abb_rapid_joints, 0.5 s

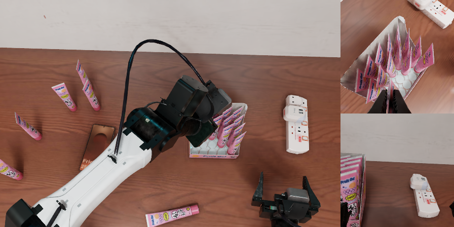R joints 4 1 1 -4 10 -7, 242 -267 196, 99 -12 -6, -11 -98 15, 96. L joints -40 104 96 -39 9 10, 378 -82 241, 42 -53 -73, -79 -61 -1, 5. Camera 75 -4 878, 44 2 -90, 4 -100 0
T_ROB_R: MoveAbsJ [4.2,1.0,1.5,-4.0,10.4,-7.3], vmax, fine, tool0;
T_ROB_R: g_MoveTo 95.6;
T_ROB_L: MoveAbsJ [-40.1,104.4,96.2,-38.7,8.8,9.7], vmax, fine, tool0;
T_ROB_L: g_MoveTo 4.5;

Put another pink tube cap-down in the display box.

T_ROB_L: MoveAbsJ [-41.1,107.4,96.3,-35.9,9.7,10.8], vmax, fine, tool0;
T_ROB_L: g_MoveTo 0.0;
